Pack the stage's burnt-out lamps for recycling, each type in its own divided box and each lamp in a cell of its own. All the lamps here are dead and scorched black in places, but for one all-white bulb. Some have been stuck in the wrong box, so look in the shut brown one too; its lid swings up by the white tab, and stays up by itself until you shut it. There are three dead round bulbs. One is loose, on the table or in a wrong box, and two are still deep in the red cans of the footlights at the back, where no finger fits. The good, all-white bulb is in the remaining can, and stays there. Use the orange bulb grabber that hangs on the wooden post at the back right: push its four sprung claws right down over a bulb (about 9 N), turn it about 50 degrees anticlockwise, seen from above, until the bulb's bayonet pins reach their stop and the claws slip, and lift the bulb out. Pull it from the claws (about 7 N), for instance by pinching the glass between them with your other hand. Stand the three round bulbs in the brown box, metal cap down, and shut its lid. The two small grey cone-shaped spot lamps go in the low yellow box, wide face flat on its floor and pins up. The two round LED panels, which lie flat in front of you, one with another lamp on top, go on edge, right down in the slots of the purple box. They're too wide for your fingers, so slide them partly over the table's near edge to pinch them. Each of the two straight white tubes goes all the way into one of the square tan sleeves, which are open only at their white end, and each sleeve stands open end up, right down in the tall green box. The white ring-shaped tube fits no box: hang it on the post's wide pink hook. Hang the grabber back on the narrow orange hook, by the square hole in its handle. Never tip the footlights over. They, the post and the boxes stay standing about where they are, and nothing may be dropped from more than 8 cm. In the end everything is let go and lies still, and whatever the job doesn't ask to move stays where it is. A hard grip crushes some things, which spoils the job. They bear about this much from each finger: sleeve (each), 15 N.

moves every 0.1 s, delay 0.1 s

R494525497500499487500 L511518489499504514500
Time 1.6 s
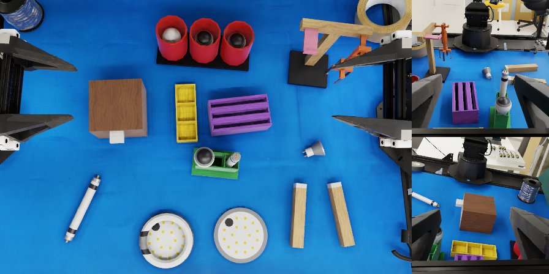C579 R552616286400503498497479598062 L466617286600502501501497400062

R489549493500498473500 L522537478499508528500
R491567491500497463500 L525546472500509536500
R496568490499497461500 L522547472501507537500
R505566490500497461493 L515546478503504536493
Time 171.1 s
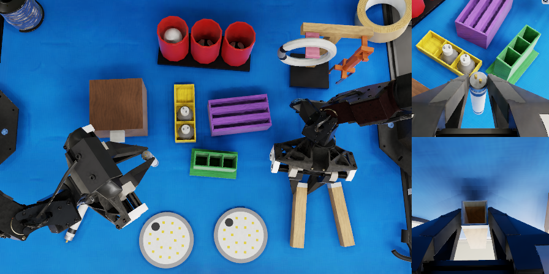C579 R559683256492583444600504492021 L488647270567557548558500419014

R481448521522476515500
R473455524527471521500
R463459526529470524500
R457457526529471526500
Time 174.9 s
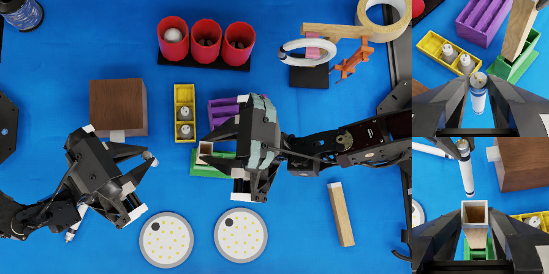C579 R508642270417556506508501600021 L488648270567557548558500419014

hold
R500500500
R499500500
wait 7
R500505500
R500509500500500498500
R500512500
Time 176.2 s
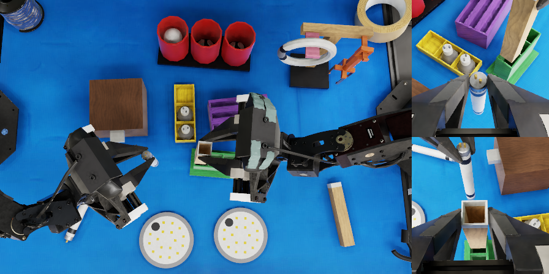C579 R507642270417556506508501600021 L488648270567557548558500419014

R500514500500500497500
R501512501501500497500
R501513501500501497500
R501513501501501497500
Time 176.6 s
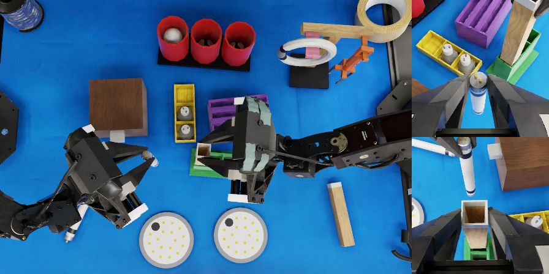C579 R507645270418557506507500600021 L488648270567557548558500419014

R501512501
R501509501
R501507500
R501505500
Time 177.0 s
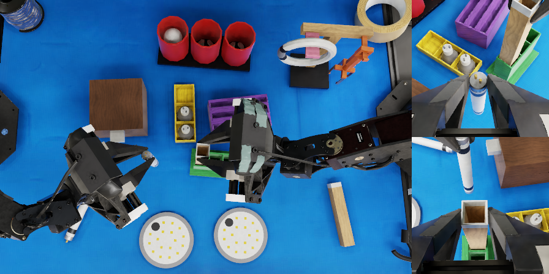C579 R507646270419558507508499600021 L488648270567557548558500419014

R502506500
R502505500
R502505500
R501504501
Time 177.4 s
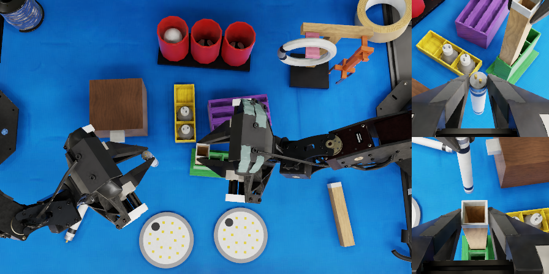C579 R507647270419558507508499600021 L488648270567557548558500419014

R502504500
R502503500
R501502500
R501502500
hold
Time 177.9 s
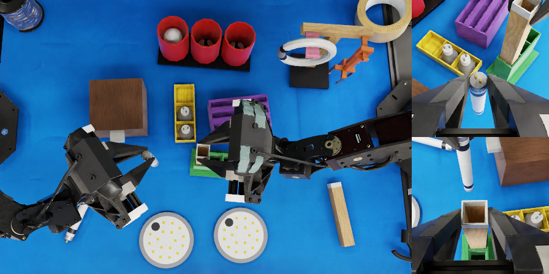C579 R507647270420559507508499600021 L488648270567557548558500419014

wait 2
R503512501500500498500
R505522502501500497500
R505519502501500497500
R503518502
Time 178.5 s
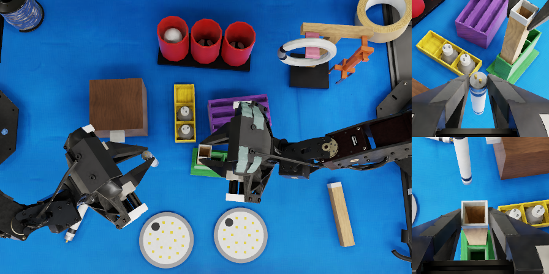C579 R508653271421561508509498600021 L488648270567557548558500419014

R501518501
R501515501500499500500
R500512501
R500511501
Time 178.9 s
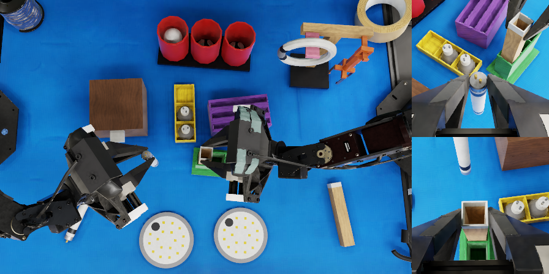C579 R509658270421561507508499600021 L488648270567557548558500419014

R500511502501499501500
R500509502
R500508502
R498502501500500502500
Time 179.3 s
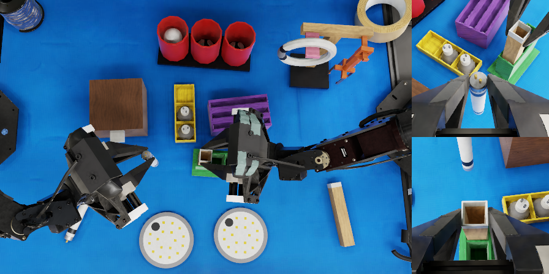C579 R508660270420559506507500600021 L488648270567557548558500419014

R496498500499500504500
R498499501
R499499502
R499500503
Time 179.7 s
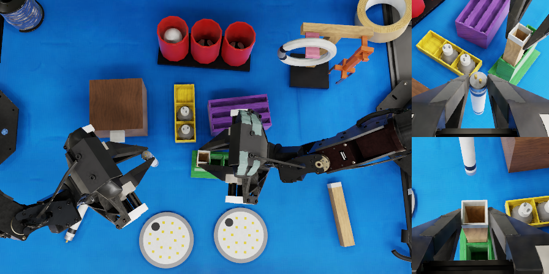C579 R508660269418558505506501600021 L488648270567557548558500419014

R499500503
R499499503
R499499503
R500499502
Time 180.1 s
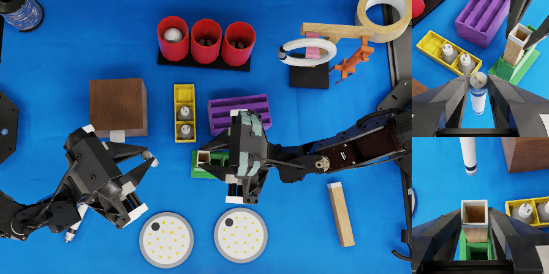C579 R508660269418557505507501600021 L488648270567557548558500419014

R500499502
R500499502
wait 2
R500500501500500500517
R500500501500500500517
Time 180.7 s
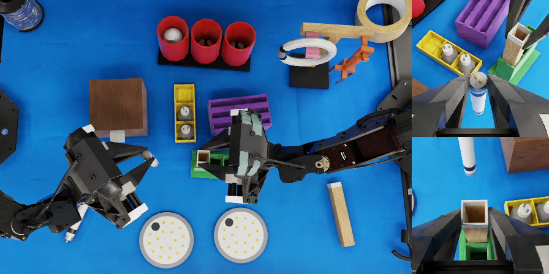C579 R508660269418557505507501600031 L488648270567557548558500419014

R500500501500500500512
hold
hold
hold
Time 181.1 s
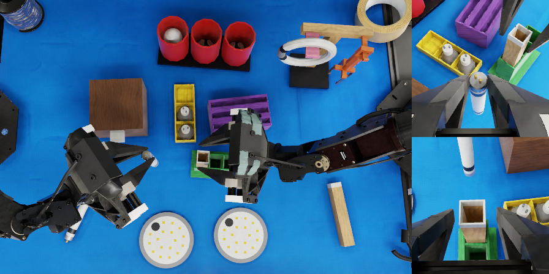C579 R508660270418557506507500600037 L488648270567557548558500419014

hold
R500485498500500502500
R501471497499499504500
R506465504498504502500
R513467508496507497500
R518468515494512494500
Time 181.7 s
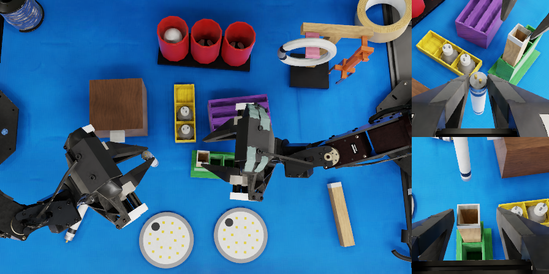C579 R510653272419558509510499600037 L488648270567557548558500419014

R518470512491512494500
R530478521486521489500
R542486529482529483500
R554497529479534478500
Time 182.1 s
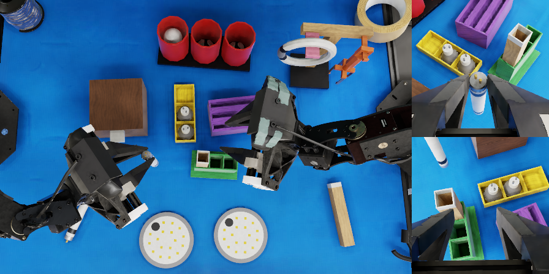C579 R522647280433572519533506594037 L488648270567557548558500419014

R560505521477534477500
R564515506476531476500
R567522496476529475500
R568532482473527474500
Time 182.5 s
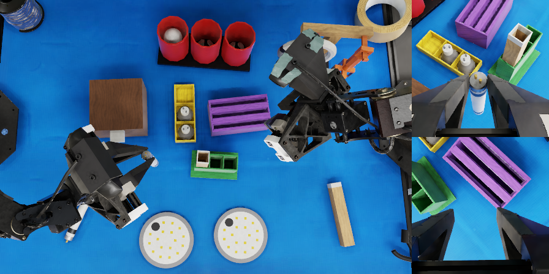C579 R544652286466592517570513570037 L488648270567557548558500419014

R567537474471526474500
R561540463469524475500
R556542455467524477500
R545542451467522480500
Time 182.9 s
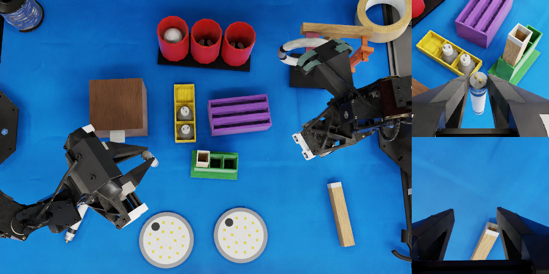C579 R569667273500599483592507538037 L488648270567557548558500419014

R536541451468521483500
R523534459473517488505
R515528466477514491505
R507517480486508495500
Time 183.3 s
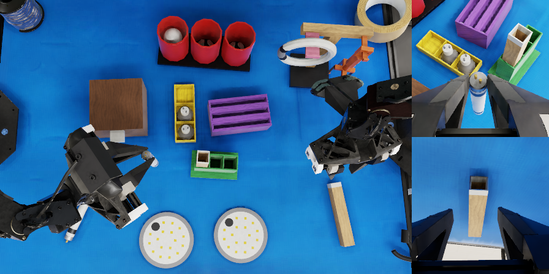C579 R577677261507588453598502519041 L488648270567557548558500419014

R503509491494505497500
R501504496498502498500
R501503498
R502503498
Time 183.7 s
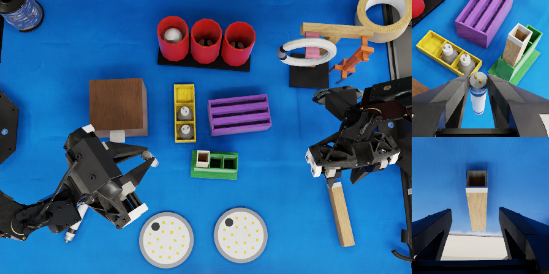C579 R578678259507587451599501517041 L488648270567557548558500419014

R501502499
R501502499
hold
hold
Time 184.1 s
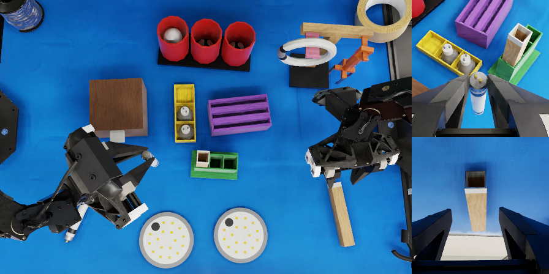C579 R578679259508586450599500516041 L488648270567557548558500419014

hold
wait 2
R504506498500499498500
R508512496500498497500
R507516494500499497500
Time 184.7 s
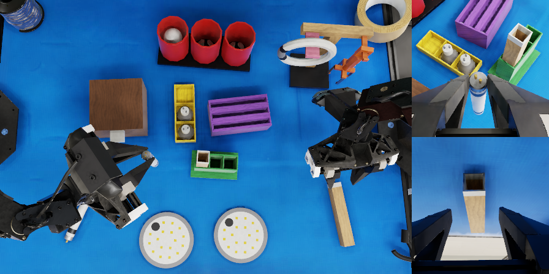C579 R579681259510586450599499516041 L488648270567557548558500419014

R506517494
R504515495
R503509496500499499500
R501507496
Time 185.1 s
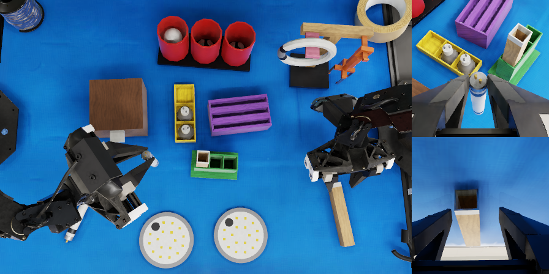C579 R580686257511586450599497517041 L488648270567557548558500419014

R500507497
R499508496500500501500
R498507496
R497505497500500502500
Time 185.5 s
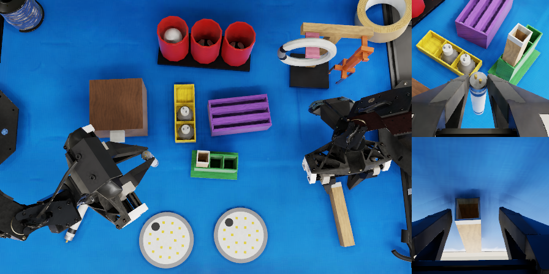C579 R580688257510586450599498517041 L488648270567557548558500419014

R495502498500501503500
R496501499
hold
hold
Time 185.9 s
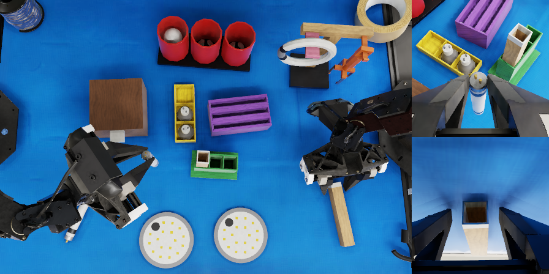C579 R578689256508586450599500515041 L488648270567557548558500419014

hold
R502500499500499500495
R501500499500499500495
R502500499500499500492
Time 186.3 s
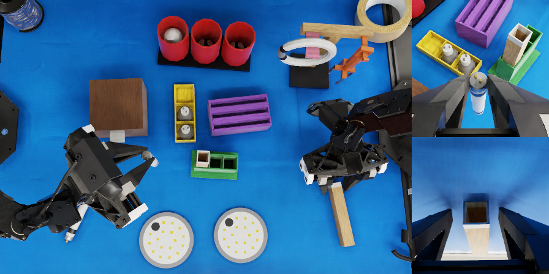C579 R578689256508586450599500515037 L488648270567557548558500419014

R502500500500499500492
R501500500500499500492
R500500500501500500492
R500500500500500500492
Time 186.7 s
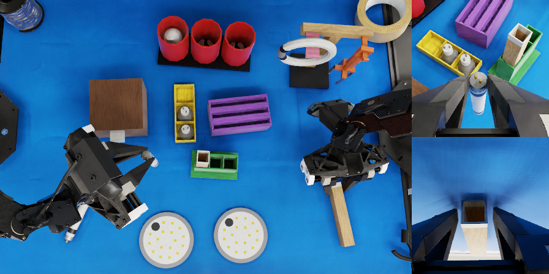C579 R579689256508586450599500517027 L488648270567557548558500419014

R499500500500500500492
R499500501500501500492
R498500501500501500492
R498500501500501500493
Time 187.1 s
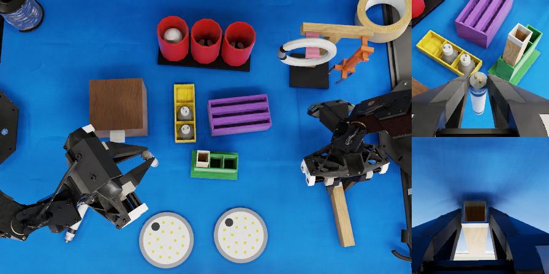C579 R579689256509586450599500517021 L488648270567557548558500419014

R498500501500501500495
R499500501500501500495
R499500500500500500506
hold
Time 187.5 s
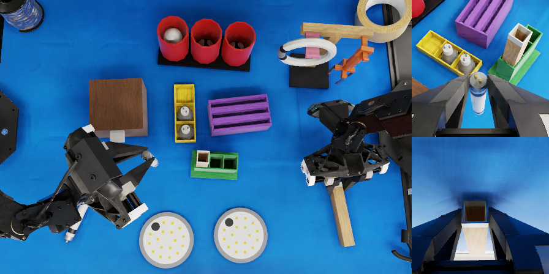C579 R579689256509586450599500517021 L488648270567557548558500419014

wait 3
R493487499500500504500
R486474499500500508500
R487463516511493509500
R491458533522485508500
R480462545531478514500
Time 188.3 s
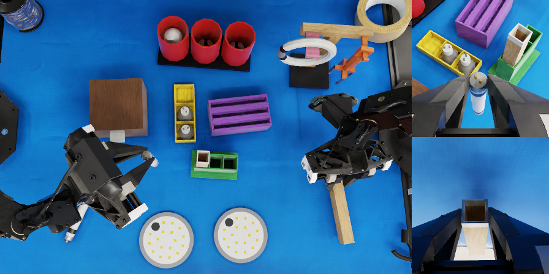C579 R576679261505592460597504522021 L488648270567557548558500419014

R467467549535474520500
R452466546535473526500
R443462541534473529500
R435455530531472531500
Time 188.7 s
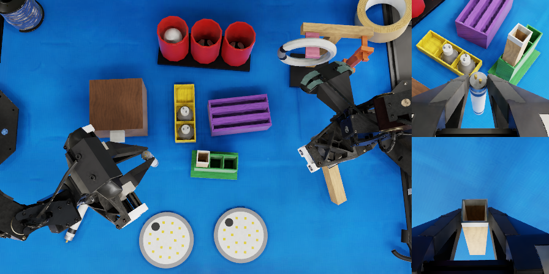C579 R561668279481598503580514558021 L488648270567557548558500419014

R431450521530472532500
R430445508527471533500
R431442497526469534500
R436441483524467534500
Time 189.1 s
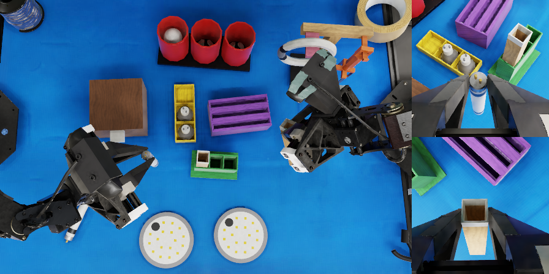C579 R538652282443580519549515586021 L488648270567557548558500419014

R441441472523466533500
R453456464521467529500
R463470462519471525500
R477483471513479516500
